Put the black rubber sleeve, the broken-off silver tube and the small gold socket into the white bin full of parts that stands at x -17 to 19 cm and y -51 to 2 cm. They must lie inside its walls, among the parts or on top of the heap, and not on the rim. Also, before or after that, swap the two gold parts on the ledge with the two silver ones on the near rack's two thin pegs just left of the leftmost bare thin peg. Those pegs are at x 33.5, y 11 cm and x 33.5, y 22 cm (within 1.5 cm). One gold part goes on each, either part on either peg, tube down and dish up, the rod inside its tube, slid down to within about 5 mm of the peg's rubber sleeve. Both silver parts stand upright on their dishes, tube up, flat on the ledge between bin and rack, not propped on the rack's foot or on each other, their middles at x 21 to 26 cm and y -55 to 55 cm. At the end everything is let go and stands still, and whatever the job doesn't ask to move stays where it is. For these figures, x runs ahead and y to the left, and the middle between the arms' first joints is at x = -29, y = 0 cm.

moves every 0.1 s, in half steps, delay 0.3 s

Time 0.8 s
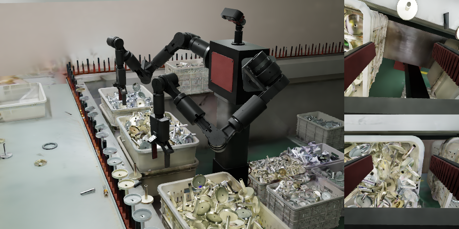C520 R425683787501600501466499594086e458651827 L481700626502600502437500577087e539648588

L432524547487482512500e463468548
L457514525493490508500e481482529
L484506509499496504500e494494511
L496504499
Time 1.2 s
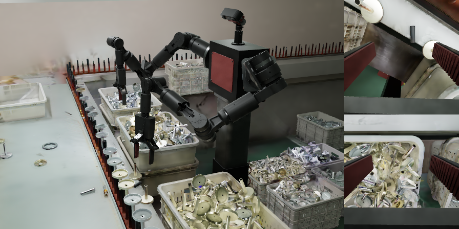C520 R425683787501600501466499594086e458651827 L464706642494599492424501565087e528641599

L499506496
L499506496
L501506496
L501504498
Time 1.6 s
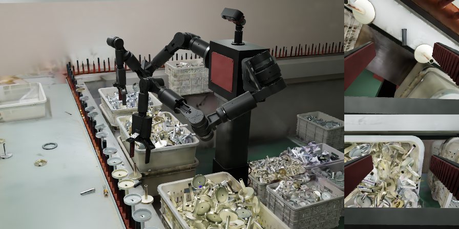C520 R425683787501600501466499594086e458651827 L460707644492599490422500562087e525639603

hold
L499514497500500500495
L499526497500500500495
L499522497498500499495
L501522498498500499490
L501526498500500500490
L501522498500500500490
L499522497500498500490
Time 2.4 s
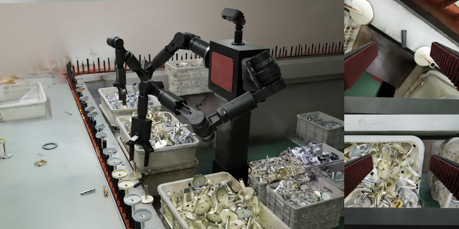C520 R425683787501600501466499594086e458651827 L459711644491599489421500562081e526640603

L498526499500500500490
L501522498501500498490
L501522498501500498490
L499528497500500500490
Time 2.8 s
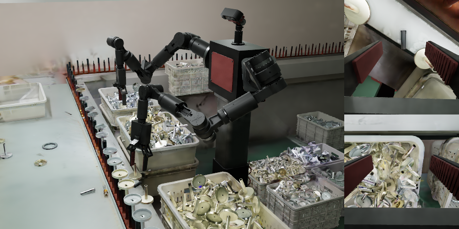C520 R425683787501600501466499594086e458651827 L459716643491599489421499561063e527641603

L501522498500500500490
L501522498500500500490
L499526497500500500491
L499530497500500500492
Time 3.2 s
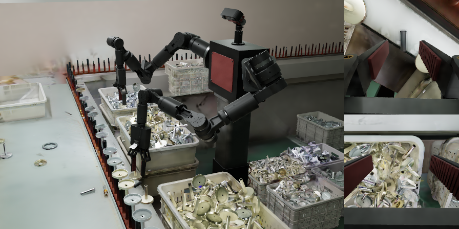C520 R425683787501600501466499594086e458651827 L459721643492599490421500561047e528643603

L499530497
L499530497
L499528497
L501524498
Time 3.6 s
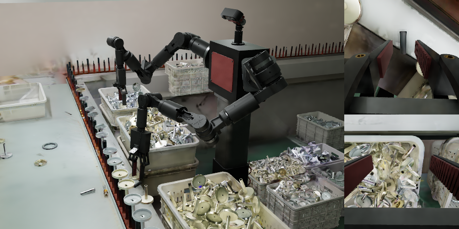C520 R425683787501600501466499594086e458651827 L458726643491599490421499561037e529644603

L501524498
L501522498
L501520498
L500516500500500500495
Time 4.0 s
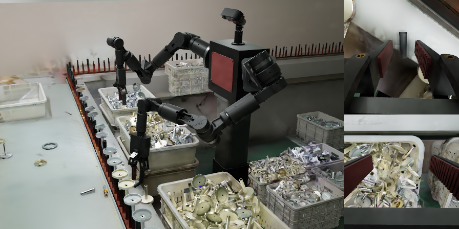C520 R425683787501600501466499594086e458651827 L458731642491599490421499561037e530645604

L502512501500500500495
L503506499500500500490
L500504500500500500490
L500502500498500499490
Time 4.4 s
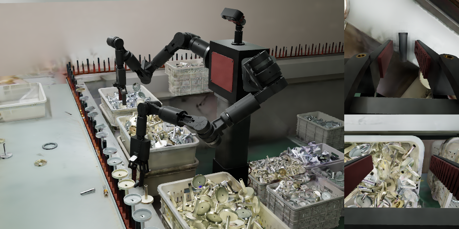C520 R425683787501600501466499594086e458651827 L458735642491599490421499561033e531646605

L500500500498500499490
L500500500500500500490
L500500500502500501490
L500500500500500500493
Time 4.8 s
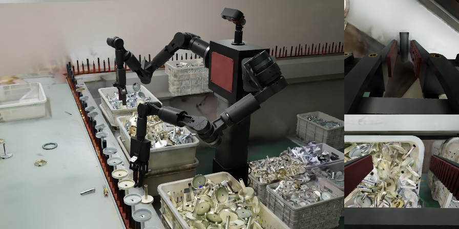C520 R425683787501600501466499594086e458651827 L458735642492599489421500561020e531646605

L500500500500500500495
L500500500500500500495
L500488500500500500505
L499478502
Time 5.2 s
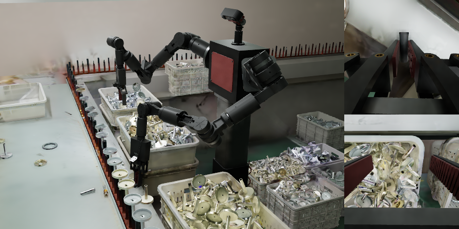C520 R425683787501600501466499594086e458651827 L458735642492599489421500562013e531646605

L498472499
L498470499
L498470499
L498482499
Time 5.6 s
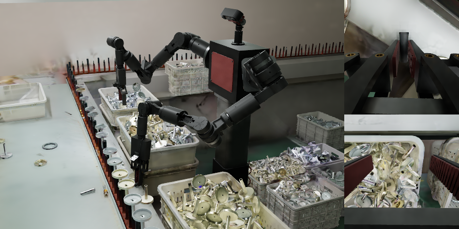C520 R425683787501600501466499594086e458651827 L459733643492599490422500562013e530646605

L500494500
hold
hold
hold
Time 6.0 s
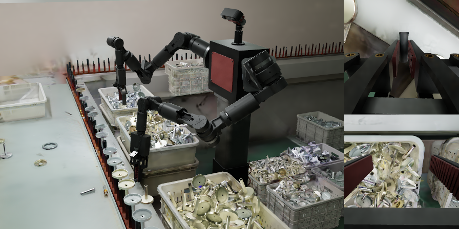C520 R425683787501600501466499594086e458651827 L458729642492599490422500562013e529644604

L490486511500506500500e493492508
L466454541501526504500e478478520
L439416574502548511500e465460532
L427390595502560513500e459448543
L431382601499562515500e457442548
L446394589497554514505e466448541
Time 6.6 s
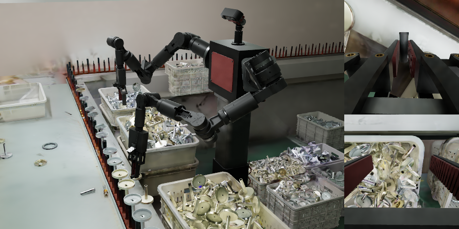C520 R425683787501600501466499594086e458651827 L453722646488599491431499572013e526641606

L466428558498534510500e480466527
L485470524500512506500e492486510
L498494506
L500500500500500500505
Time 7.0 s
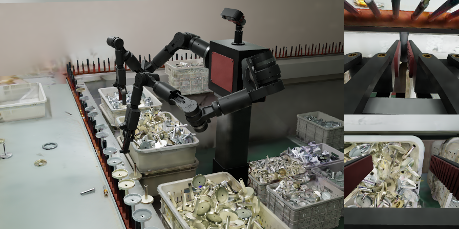C520 R425683787501600501466499594086e458651827 L439698666475597498469494595010e519631614

hold
L501500498498500499505
L500500500498500499505
hold
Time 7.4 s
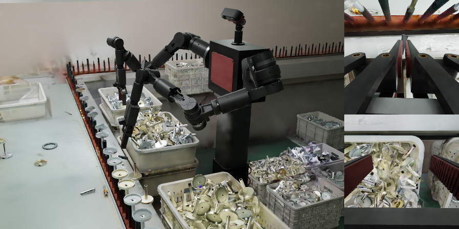C520 R425683787501600501466499594086e458651827 L439698667474597499470493595004e518630615

L500500500500500500505
L502500501
hold
L501512498500502500540
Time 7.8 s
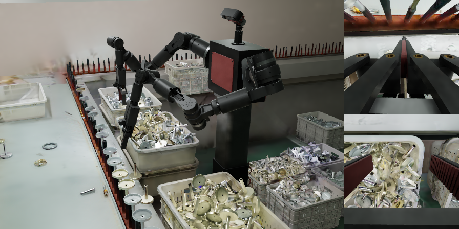C520 R425683787501600501466499594086e458651827 L439698667475597498470494595000e518630615

L500524500498504499540
L502530501497504497539
L504528501497504497520
L502518501498504499506
L502516501
L502520501498504499500
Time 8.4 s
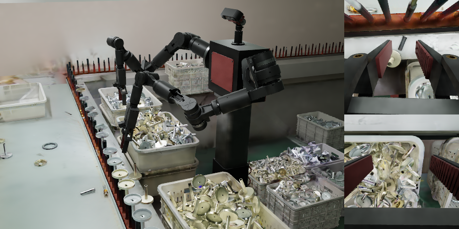C520 R425683787501600501466499594086e458651827 L439702667476597497472495596042e519631616

L502522501
L502518501498502499500
L502516501e498496495
L502516501500504500500e498494495
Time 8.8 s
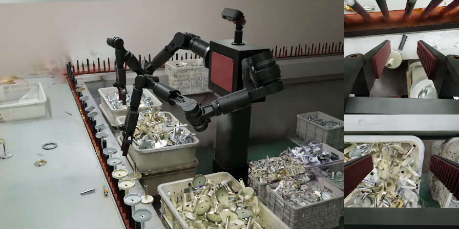C520 R425683787501600501466499594086e458651827 L440706667476597497475496597045e519632617

L501512498
L501510498
L500510500498502499500
L500510500
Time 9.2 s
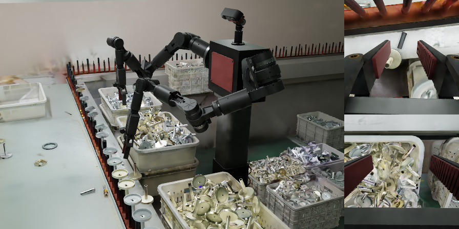C520 R425683787501600501466499594086e458651827 L440710668477597497477497597045e520632617

L502510501
L502508501499502497500
L502508501
L499506502
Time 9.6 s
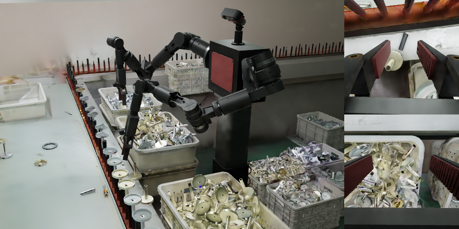C520 R425683787501600501466499594086e458651827 L440711668477597497478498597045e520632617

L500506500
L502506501e496494492
L502506501500502500500e496492492
L499506496
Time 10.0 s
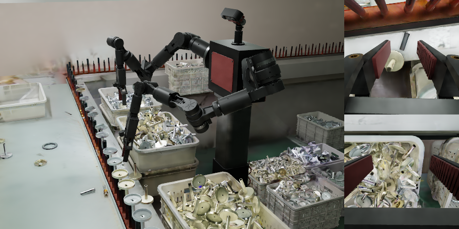C520 R425683787501600501466499594086e458651827 L440713667478597496478499598045e520632617

L499504497
L500504500
L501504503498502499500
L501506503
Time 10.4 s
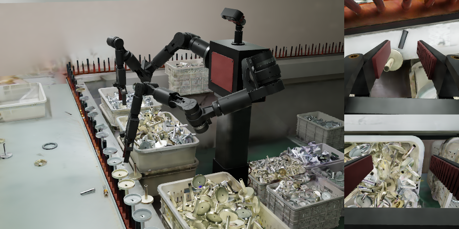C520 R425683787501600501466499594086e458651827 L441715668478598497479499598045e520632617

L502506501
L500504500
L500504500
L502504501
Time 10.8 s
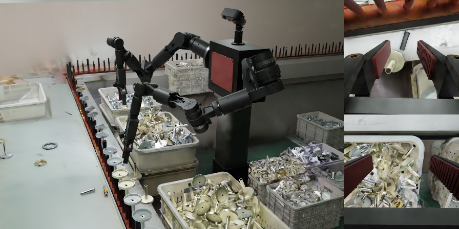C520 R425683787501600501466499594086e458651827 L440716667478597496480500598045e520632617

hold
Le498494495
Le498492495
hold
hold
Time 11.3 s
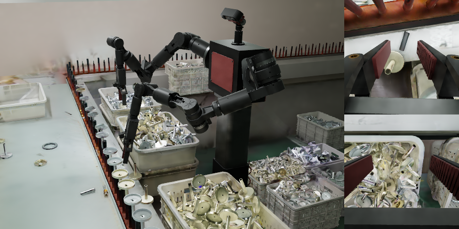C520 R425683787501600501466499594086e458651827 L441716668478597496480500598045e519632617

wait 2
L498512499499512497495
L496524501500522494495
L496526501501520492495
L496526499500520494500
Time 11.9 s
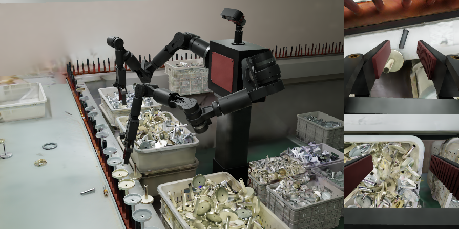C520 R425683787501600501466499594086e458651827 L441718669479598497485500599045e519631618

L497526501500520494500
L498526499501520492500
L496526499501510496500
L497526497
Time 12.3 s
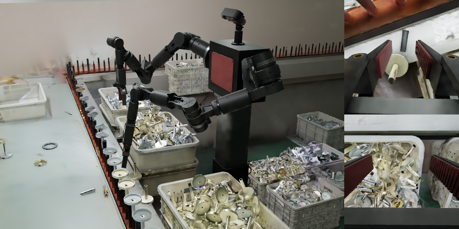C520 R425683787501600501466499594086e458651827 L440723667484599499501501600040e519631619

L499528496
L499526496
L501516498
L500514500
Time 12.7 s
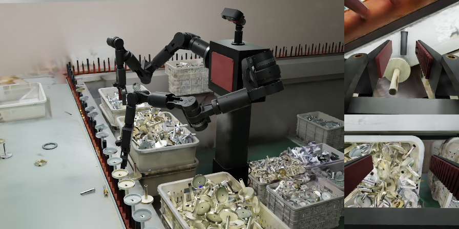C520 R425683787501600501466499594086e458651827 L438728667485599501506500600040e519631622

L500518500e499494504
L502520501e499494504
L499512497
L497506501500500500495
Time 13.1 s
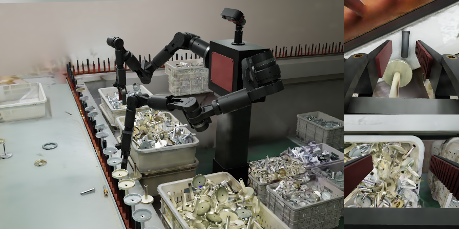C520 R425683787501600501466499594086e458651827 L439731667485599501506500600040e520632623

L495502502500500500495
L496502499500500500490
L499500502500500500490
L500500500500500500490
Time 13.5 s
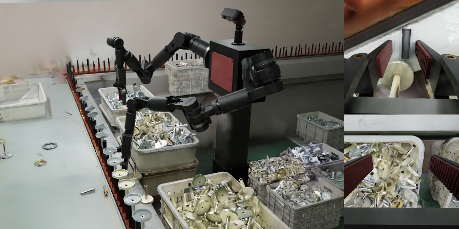C520 R425683787501600501466499594086e458651827 L439734666485599501506500600037e520631624

L500500500500500500490
L500500500500500500490
L500500500500500500490
L500500500500500500492
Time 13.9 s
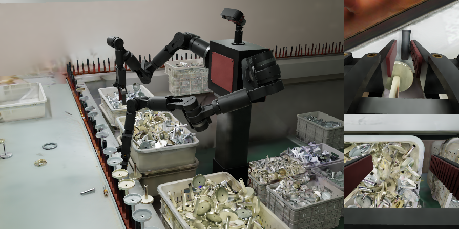C520 R425683787501600501466499594086e458651827 L438734667485599501506500600021e520631625

L500500500500500500493
L500500500500500500494
L500500500500500500494
L500500500500500500505
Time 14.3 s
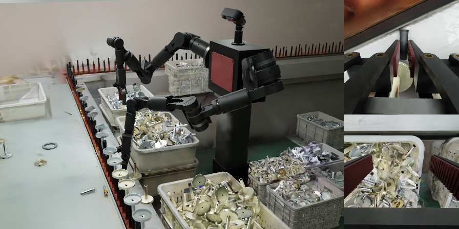C520 R425683787501600501466499594086e458651827 L438734667485599501506500600012e520631625

hold
L500488500
L501476498
L499472497
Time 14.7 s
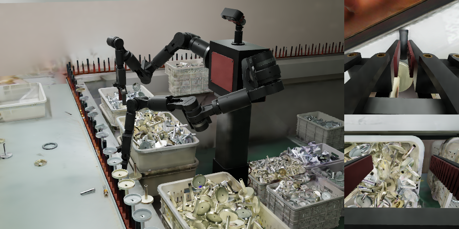C520 R425683787501600501466499594086e458651827 L438734667485599501506500600011e519631624

L497470497
L498474499
L498486499
hold
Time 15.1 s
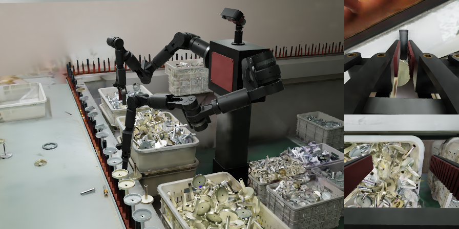C520 R425683787501600501466499594086e458651827 L439730667486599501507500600011e519630623

hold
hold
L501512498
L503524499
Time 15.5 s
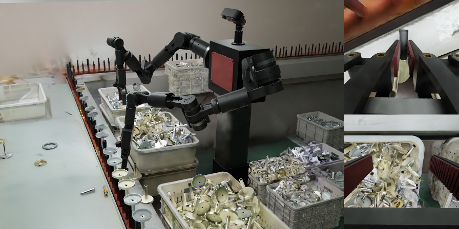C520 R425683787501600501466499594086e458651827 L439728667485599501507500600011e518629622

L502528501
L502526501
L504522501
L503520499
L501512498
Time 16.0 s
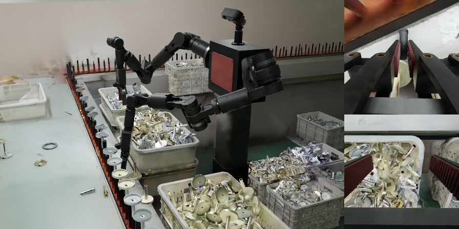C520 R425683787501600501466499594086e458651827 L438731667485599501506499600011e519630623

L500504500500500500514
L500502500500500500511
L500502500500500500509
hold
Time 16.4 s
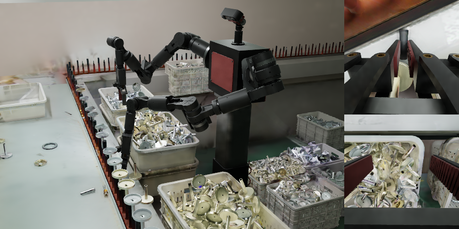C520 R425683787501600501466499594086e458651827 L438734666485599501506500600013e519631624

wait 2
L500504500
L502508501
L502506501500500500495
L500502500500500500495e496492501
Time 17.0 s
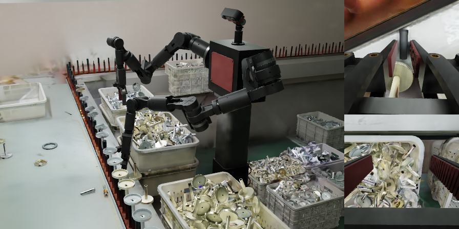C520 R425683787501600501466499594086e458651827 L438734667485599501506500600021e519631624

L500500500500500500495
L498500499500500500491
L500500500500500500495
L501500503500500500494
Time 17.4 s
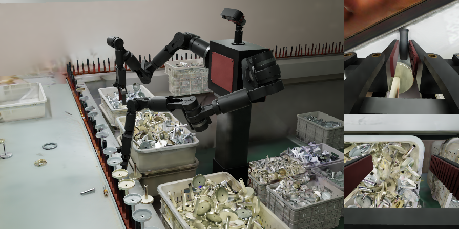C520 R425683787501600501466499594086e458651827 L438735666485599501506500600017e519631624

L500500500500500500495
L500500500500500500495
L498488499500500500505
L498478499
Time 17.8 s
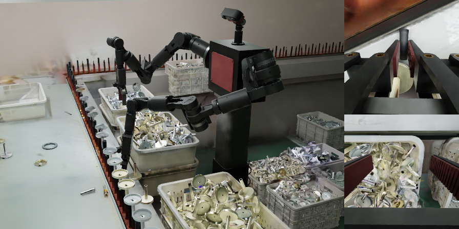C520 R425683787501600501466499594086e458651827 L438735666485599501506500600012e519631624

L498472499
L498470499
L496470499
L496482499
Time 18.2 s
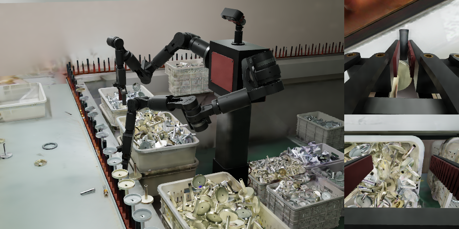C520 R425683787501600501466499594086e458651827 L439734667485599501507500600012e519630623

L497494501
hold
hold
hold
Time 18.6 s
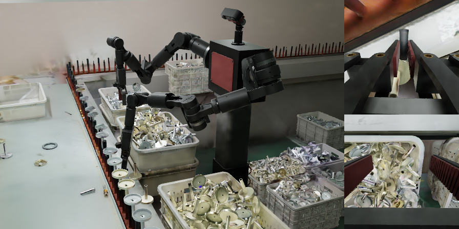C520 R425683787501600501466499594086e458651827 L439729667485599501507500600012e518627623

L476452589501524515500e493484530
L454360760506570543500e488454581
L470386710505556534500e492462563
L500410664504542525500e497470550
L500450587501524515500e499484527
L502478537502508507500
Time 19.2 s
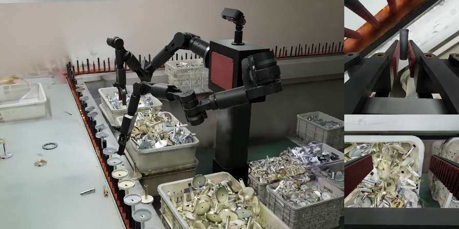C520 R425683787501600501466499594086e458651827 L433713695471595509533501594012e517624629

hold
hold
hold
hold
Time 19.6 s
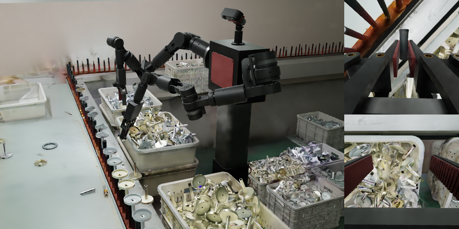C520 R425683787501600501466499594086e458651827 L433704712464592515547504588012e516620635

L517486559505514504500e503498516
L555456669517536512500e507496534
L573446691520540514500e507498534
L546470602510522508500e504500518
L513494524
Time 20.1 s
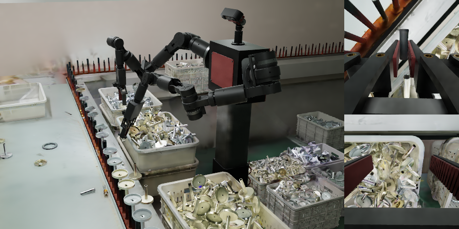C520 R425683787501600501466499594086e458651827 L435702719462590520552502586012e516620636

hold
hold
hold
L500512500
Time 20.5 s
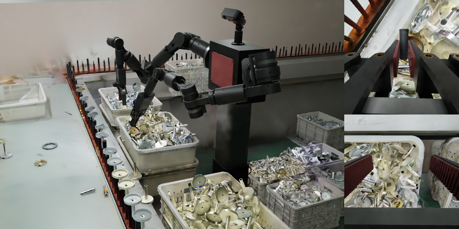C520 R425683787501600501466499594086e458651827 L444697740462587532564499577012e518621640

L500524500
L500528500
L503528499e499496497
L502524501e495490496
L499512497500500500524
L500502500500500500523
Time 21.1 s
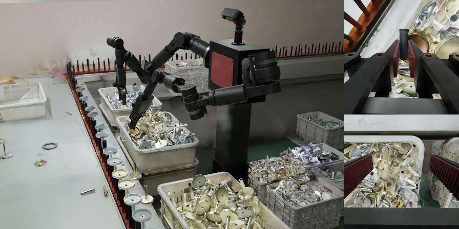C520 R425683787501600501466499594086e458651827 L443701739461587532564500577012e518621640

L500500500500500500519
L500500500500500500505
hold
hold
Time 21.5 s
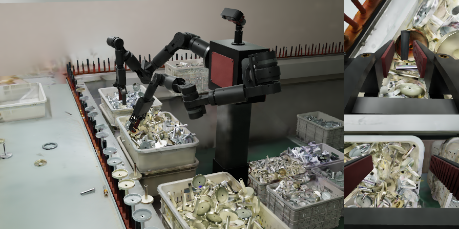C520 R425683787501600501466499594086e458651827 L444703740461587532564500577033e518621640

hold
L501490498
L501478496
L503472497
L501470498
L501470498e487468489
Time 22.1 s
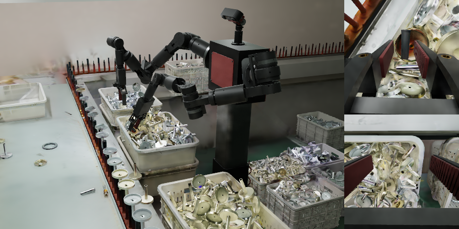C520 R425683787501600501466499594086e458651827 L444702739462587532564500577034e517620640

L501470496e487464489
L500468494
L501476498
L498490499
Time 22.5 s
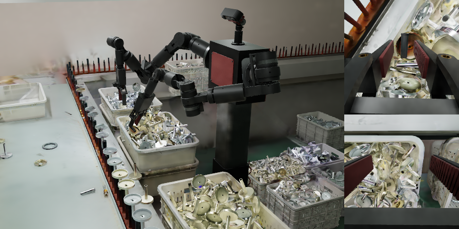C520 R425683787501600501466499594086e458651827 L445696739462587532564500577034e516616638

hold
hold
hold
L504512478485510507500e500498500
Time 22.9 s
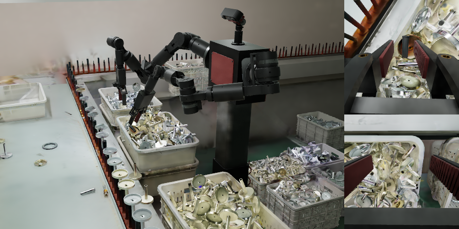C520 R425683787501600501466499594086e458651827 L445693739462587532564500577034e515613637

L505536421445536527500e501496504
L499544361406558547500e501494509
L487522338386566554500e501492509
L482490362395560549500e500494511
L486478416433536533500e501496504
L495488468474514514500e500498500
